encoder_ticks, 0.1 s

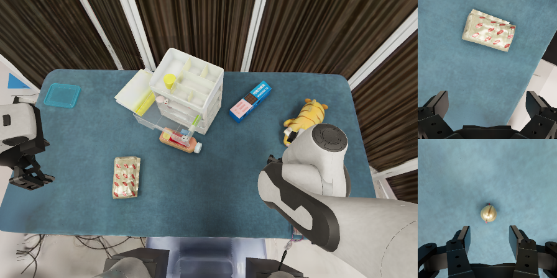R joints 1 -8 2 -161 1 152 -20, 374 -228 103, 0 0 -100, -38 -92 0, 44. L joints 15 -43 9 -150 6 108 39, 298 395 337, 2 1 -100, -90 -44 -2, 85. Camera 186 -4 850, 37 4 -93, 8 -100 -1
2059,1958,2071,221,2060,3782,1819,44,2224,1558,2147,345,2121,3278,2494,85

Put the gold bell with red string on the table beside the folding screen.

2058,1957,2070,221,2059,3781,1819,44,2224,1558,2147,345,2121,3278,2494,85
